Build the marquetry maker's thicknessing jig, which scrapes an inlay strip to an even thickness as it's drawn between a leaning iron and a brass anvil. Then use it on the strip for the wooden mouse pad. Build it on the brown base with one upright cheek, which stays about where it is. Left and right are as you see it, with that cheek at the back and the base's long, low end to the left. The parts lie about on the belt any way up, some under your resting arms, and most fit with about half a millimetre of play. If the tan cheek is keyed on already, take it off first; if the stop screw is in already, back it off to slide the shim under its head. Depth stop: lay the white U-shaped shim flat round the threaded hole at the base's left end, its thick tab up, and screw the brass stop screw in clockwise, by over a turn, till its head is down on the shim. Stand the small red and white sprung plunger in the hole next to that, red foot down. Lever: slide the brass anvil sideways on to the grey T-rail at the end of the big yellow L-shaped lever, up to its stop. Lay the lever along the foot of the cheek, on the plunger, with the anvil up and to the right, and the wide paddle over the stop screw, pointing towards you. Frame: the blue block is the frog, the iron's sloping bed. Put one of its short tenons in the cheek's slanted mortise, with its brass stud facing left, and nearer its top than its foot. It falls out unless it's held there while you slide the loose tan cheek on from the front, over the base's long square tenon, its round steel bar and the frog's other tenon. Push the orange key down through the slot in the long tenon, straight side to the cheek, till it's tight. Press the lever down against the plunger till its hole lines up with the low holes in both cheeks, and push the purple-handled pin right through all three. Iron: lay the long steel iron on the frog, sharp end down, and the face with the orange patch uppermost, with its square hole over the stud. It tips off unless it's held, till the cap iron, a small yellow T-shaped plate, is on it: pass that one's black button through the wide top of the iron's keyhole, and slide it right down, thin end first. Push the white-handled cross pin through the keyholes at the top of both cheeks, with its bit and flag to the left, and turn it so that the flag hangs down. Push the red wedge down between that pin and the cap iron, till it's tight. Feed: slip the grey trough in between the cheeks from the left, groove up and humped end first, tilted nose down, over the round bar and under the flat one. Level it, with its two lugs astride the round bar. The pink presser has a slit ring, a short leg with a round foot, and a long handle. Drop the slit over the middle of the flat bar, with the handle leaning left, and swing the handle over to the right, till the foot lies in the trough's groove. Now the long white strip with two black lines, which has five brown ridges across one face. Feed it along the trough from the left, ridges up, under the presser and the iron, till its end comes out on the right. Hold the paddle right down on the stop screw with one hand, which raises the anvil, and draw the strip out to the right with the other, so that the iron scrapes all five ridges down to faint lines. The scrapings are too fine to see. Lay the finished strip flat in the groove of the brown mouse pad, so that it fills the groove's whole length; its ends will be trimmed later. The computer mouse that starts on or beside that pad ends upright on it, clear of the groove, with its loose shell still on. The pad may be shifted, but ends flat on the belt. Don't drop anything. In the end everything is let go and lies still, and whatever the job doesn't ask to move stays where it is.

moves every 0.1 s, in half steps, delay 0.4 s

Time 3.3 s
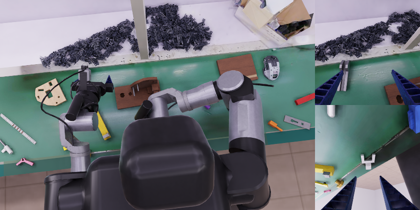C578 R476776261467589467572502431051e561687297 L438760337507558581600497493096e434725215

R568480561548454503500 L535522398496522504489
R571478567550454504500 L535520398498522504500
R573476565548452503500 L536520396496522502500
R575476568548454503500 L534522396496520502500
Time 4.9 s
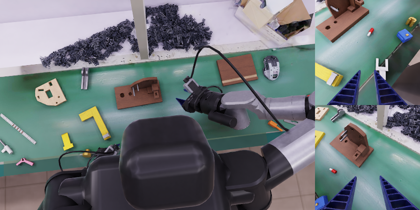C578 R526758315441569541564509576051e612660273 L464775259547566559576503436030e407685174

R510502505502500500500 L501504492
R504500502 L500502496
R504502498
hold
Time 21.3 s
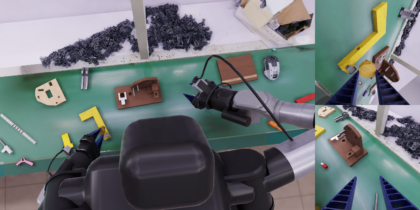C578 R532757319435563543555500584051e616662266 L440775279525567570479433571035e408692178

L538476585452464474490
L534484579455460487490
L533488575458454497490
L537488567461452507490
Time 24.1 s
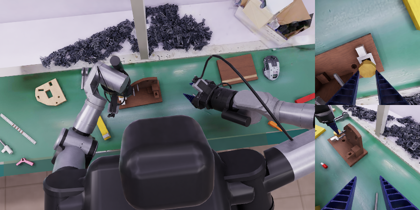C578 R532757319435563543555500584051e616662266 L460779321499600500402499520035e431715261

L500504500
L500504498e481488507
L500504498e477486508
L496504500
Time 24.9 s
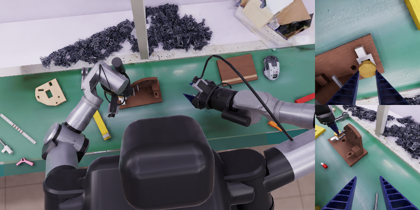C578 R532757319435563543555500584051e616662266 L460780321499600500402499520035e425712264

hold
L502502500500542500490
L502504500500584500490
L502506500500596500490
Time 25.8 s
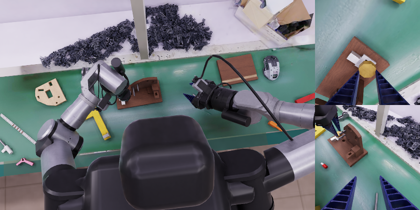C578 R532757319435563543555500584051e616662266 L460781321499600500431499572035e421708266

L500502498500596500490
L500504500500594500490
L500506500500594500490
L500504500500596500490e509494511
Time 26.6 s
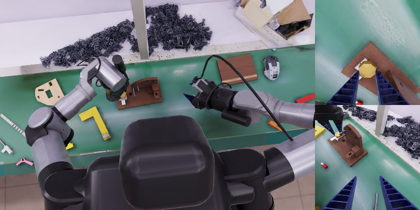C578 R532757319435563543555500584051e616662266 L461782320500600500566500575035e417698274

L500504500500594500490
L498506500500594500490
L498506500500596500490
L498502500500596500490e502498502
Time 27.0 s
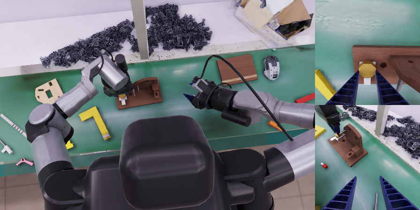C578 R532757319435563543555500584051e616662266 L461782320500600500599500511035e418696276

L500502500502552500490e502504498
L500500500502510500490
hold
L500504500
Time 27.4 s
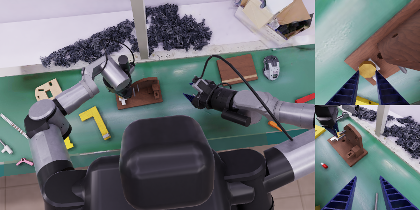C578 R532757319435563543555500584051e616662266 L461782320500600500581500441035e418693278

L500500500
hold
hold
hold
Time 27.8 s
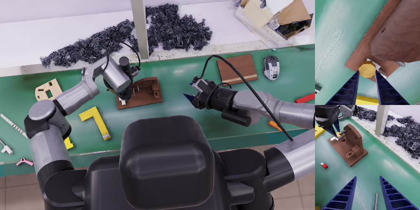C578 R532757319435563543555500584051e616662266 L461783320500600500572500431035e418693278

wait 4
L500500500500500500514
L500500500500500500511
L500500500500500500509
hold
hold
hold
L500496500
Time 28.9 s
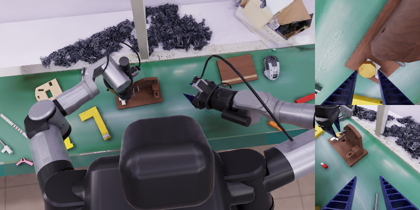C578 R532757319435563543555500584051e616662266 L461783320500600501572500430045e418693278

L500492500
L502492500500454500500
L502496500500410500500
L502502498498400498500
L500502498498398498500
L500502500500398500500
L500502498500400500500e506534476
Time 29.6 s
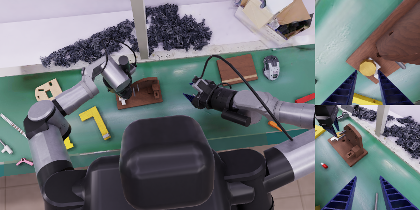C578 R532757319435563543555500584051e616662266 L461781320500600501587501450045e418694278

L502500496500400498500e506536474
L504500496498398496500
L504500498498400498500
L504502498500400498500
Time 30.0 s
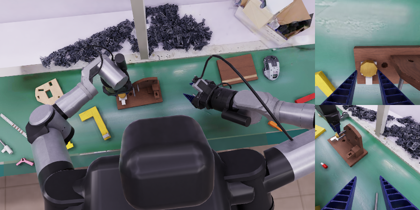C578 R532757319435563543555500584051e616662266 L460781321499600501597500526045e418698275

L504502496500400498500
L504500496500400498500
L506500498500400498500
L506500496498400498500
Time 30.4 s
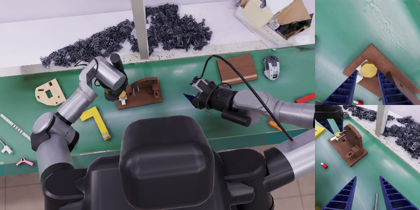C578 R532757319435563543555500584051e616662266 L460781321499600501550500587045e420704270

L504500496498400498500
L504500498500400498500
L504500496500400498500
L504500496500400498500
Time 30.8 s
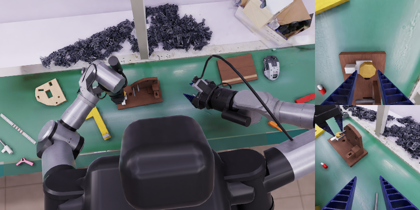C578 R532757319435563543555500584051e616662266 L459781321499600501474499596045e422710265

L504502498500400498500e523512490
L506502498500400498500e521508493
L504504500500446500500
L506508496498490500500
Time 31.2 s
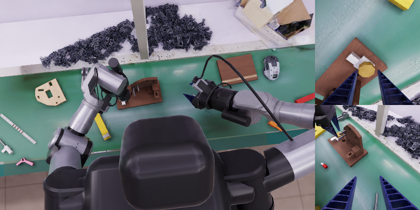C578 R532757319435563543555500584051e616662266 L459781320499600501413499550045e428715260

L500510498
L504510500e479486513
L504506500500500500460e479486513
L496502502500502502460
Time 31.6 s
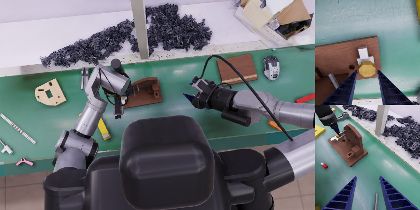C578 R532757319435563543555500584051e616662266 L460782320499600501400499499045e431717259

L502500500500500500466
L500500500500500500465
L500500500500500500465
hold
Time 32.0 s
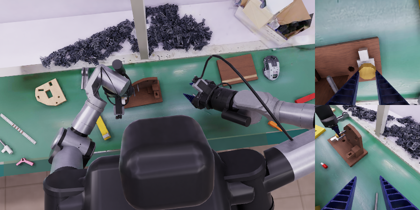C578 R532757319435563543555500584051e616662266 L460783320499600500400499498035e429715261

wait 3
L500500500500542500490
L500500500500582500490
L500500500500500500490
L500500500500500500490
L502500498500528500490
L500500500500510500490
hold
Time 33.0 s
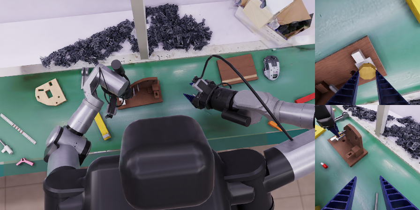C578 R532757319435563543555500584051e616662266 L460783320500600500403499523035e426714262

hold
L502500500500526500490
L500504500500550500490
L500506500500556500490
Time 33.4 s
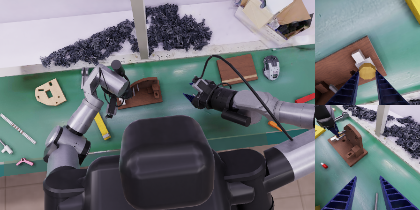C578 R532757319435563543555500584051e616662266 L460783320500600500404499529035e425713262

L500506500500556500490
L500500500500500500490
L500500500500500500490
L500500500500518500490
L500500500500506500490
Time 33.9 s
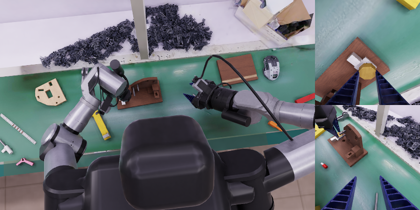C578 R532757319435563543555500584051e616662266 L460783320500600500420500560035e423711263

hold
hold
L500500500500512500490
L500504500500522500490
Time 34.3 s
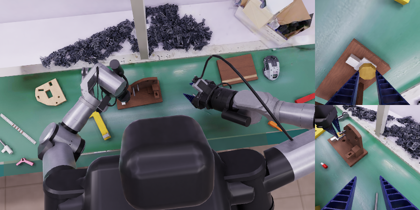C578 R532757319435563543555500584051e616662266 L460783320500600500424500565035e422711264

L500506500500526500490
L500506500500526500490
L500502500500526500490
L500500500500526502490
L500498500500526502490
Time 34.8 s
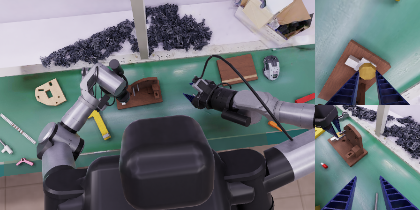C578 R532757319435563543555500584051e616662266 L460783320500600500431500573035e421710264

L500498500500526500490
L502502502500526500490
L502504502500526500490
L500504502500526500490
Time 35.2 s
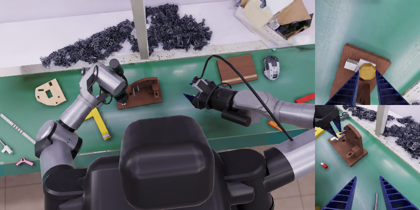C578 R532757319435563543555500584051e616662266 L460784320500600500447500585035e420708265

L500502500500526500490
L502500500502526500490
L502500500502526500490
L502500500500516500490
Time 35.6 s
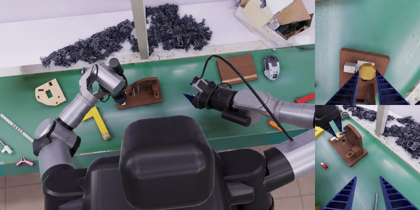C578 R532757319435563543555500584051e616662266 L460784320500600500465500594035e419707267

hold
L500502500
L500506500
L500500500
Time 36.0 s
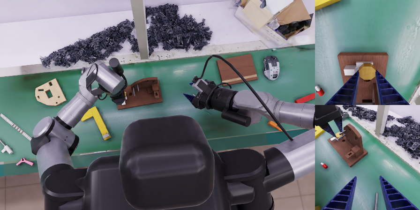C578 R532757319435563543555500584051e616662266 L460784321500600501482499598035e418706267

hold
L500498500
hold
hold
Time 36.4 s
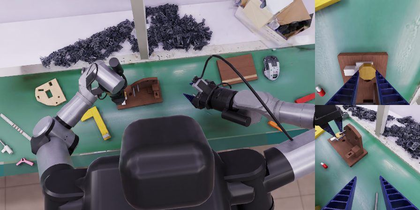C578 R532757319435563543555500584051e616662266 L460784321500600501483499599035e418705268

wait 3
L500500500500516500490
L500504500500532500490
L500506502500536500490
L500508502500536500490
L500500500500500500490
L500500500500500500490
L500500500500510500490
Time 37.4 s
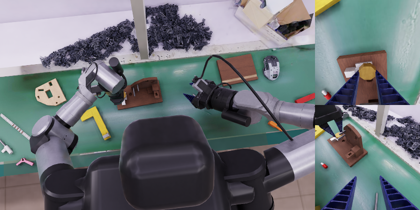C578 R532757319435563543555500584051e616662266 L460784320501600500499500600035e418705268

hold
hold
hold
L500500500500502500514
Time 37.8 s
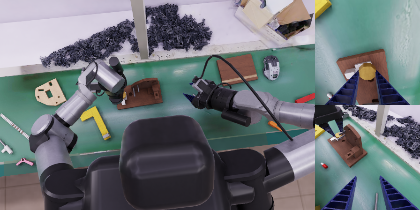C578 R532757319435563543555500584051e616662266 L460784321501600500508500600035e418704269

L500500500500502500505
hold
hold
hold
hold
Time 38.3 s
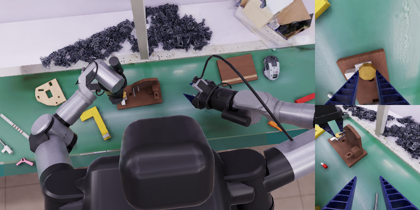C578 R532757319435563543555500584051e616662266 L460784321501600500509499600039e418704269

hold
L500482500
L500464500
L504450502502498498500
L504448498
L529468466503484490483
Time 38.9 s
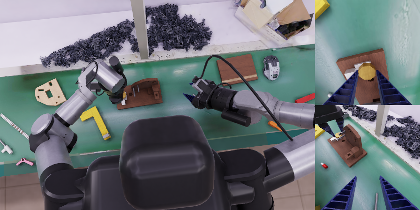C578 R532757319435563543555500584051e616662266 L460783320501600500509500600040e417703269

L553488436503470484483
L562504414501472482491
L562506416503474482500e484532441
L564508416503474482500e488532439
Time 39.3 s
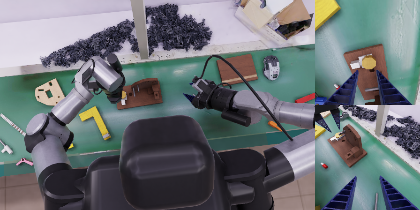C578 R532757319435563543555500584051e616662266 L461774319502600501506499600036e415702268

L562508414501474484500
L553506430501478486500
L540504447501484488500
L527502466501488490500
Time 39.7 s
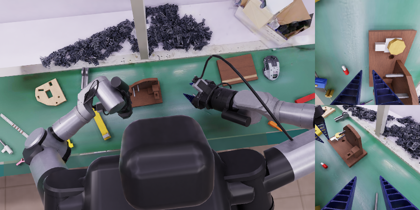C578 R532757319435563543555500584051e616662266 L473775303514599505483498598023e411709257

L520500475500492494500
L511500487
L509500493500498498500
hold
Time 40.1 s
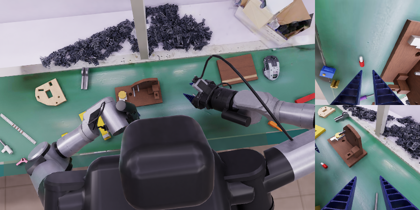C578 R532757319435563543555500584051e616662266 L482776290521597509468499595023e411715246

hold
hold
hold
hold
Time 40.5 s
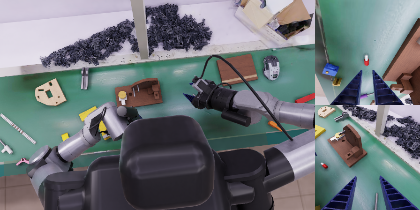C578 R532757319435563543555500584051e616662266 L484776288523597509465499594023e412716243

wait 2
L502520500
L504536500
L500536496
L500528498
L500526500
L500524500
L500520500
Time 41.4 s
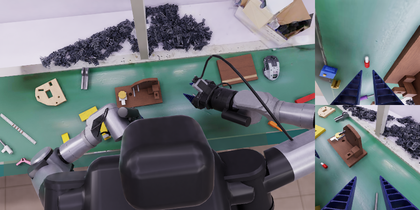C578 R532757319435563543555500584051e616662266 L485780288524597510465499594023e413717242

L500518500
L498516498
L498516498
L500516500
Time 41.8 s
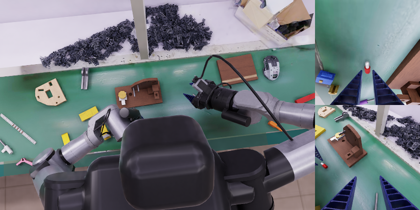C578 R532757319435563543555500584051e616662266 L486785288524597510465499594023e414717241

L498512500
L498506500500500500476
L498504500500500500476
L496502500498500500491
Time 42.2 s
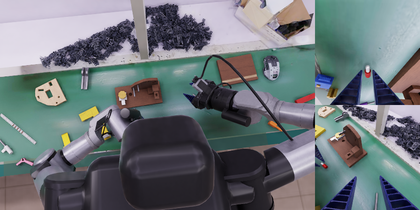C578 R532757319435563543555500584051e616662266 L486788288524597510465499594023e414718241

L496502500498500500492
L494502502500500502492e505504492
L494502502500500502492e505504492
L496502500
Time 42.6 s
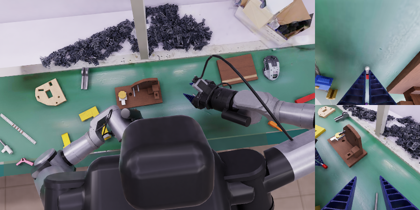C578 R532757319435563543555500584051e616662266 L487788288524597510465499594008e415718241

L496502500
L496502500
L496502500
L496502500
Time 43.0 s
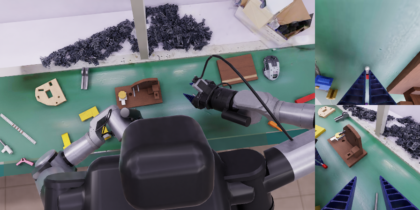C578 R532757319435563543555500584051e616662266 L486788288524597509465500594008e415719240

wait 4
L496478500
L492452497
L496438504506502498492
L496440506508506501492
L475450514521526514492
L458458527538544525492
L454468525542550527492e464476503
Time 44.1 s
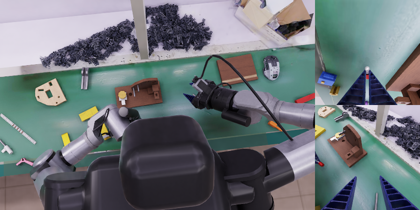C578 R532757319435563543555500584051e616662266 L484783287523597509465500594008e413717241

L458474523540550527492
L460480523538548529492
L466482524540550529492
L474482526540550527492
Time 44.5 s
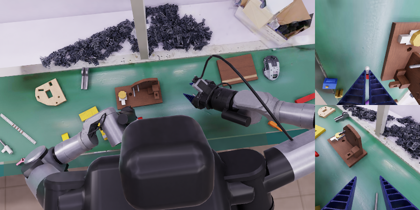C578 R532757319435563543555500584051e616662266 L476774291513596523487478597008e407713243

L478486526538550527492
L482488531538550527492
L482490529538550529492e470474476
L488494529538548531492e476480474
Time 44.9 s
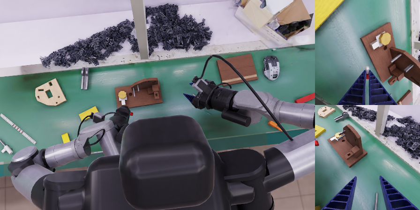C578 R532757319435563543555500584051e616662266 L467770297505587548529452583008e399707242

L492500526538548529492
L498502528538548529492
L498504528538548531492
L506504530538548531492
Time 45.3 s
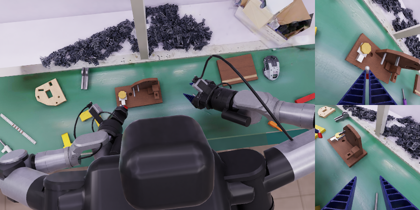C578 R532757319435563543555500584051e616662266 L463767305509571570566443548008e392701239

L508506533538548531492
L518508529538548531492
L522510530538548531492e508512501
L530514530538548529492e516518507
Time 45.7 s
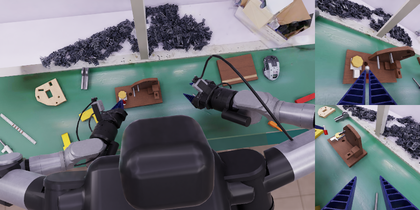C578 R532757319435563543555500584051e616662266 L463767311524551583588453504008e389698237

L526520530538546529492
L519532521526534522492
L509544515515518513492
L508538505508508507492
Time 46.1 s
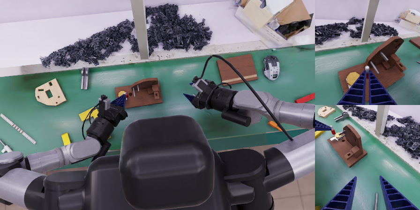C578 R532757319435563543555500584051e616662266 L467768317545533583589479460008e390698239

L504526502
L504514500
L504506500
L506502500
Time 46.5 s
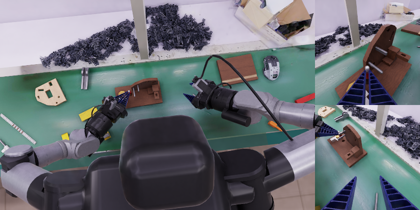C578 R532757319435563543555500584051e616662266 L470774321558526577580499440008e394702243

L506498500
L506496500
L506496500
L506496500
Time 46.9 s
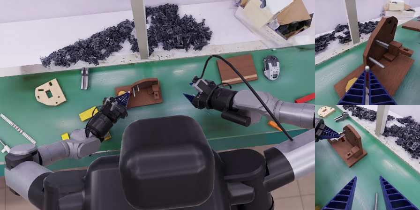C578 R532757319435563543555500584051e616662266 L470778321558526577580500440008e396704244

L506496500
L506498500
hold
hold
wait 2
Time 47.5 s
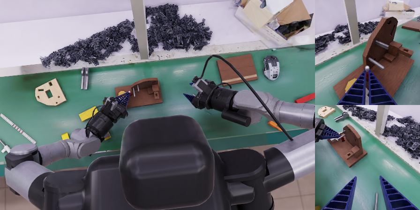C578 R532757319435563543555500584051e616662266 L470777321558526577580500440008e397704244

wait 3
L500506498
L500510496
L496510498
L496508500
L498506502
L500504502
L498504500
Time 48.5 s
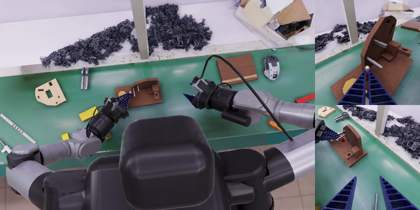C578 R532757319435563543555500584051e616662266 L471778321558526577580500440008e397704244

L498504500
L496504500
L494506500
L496508500
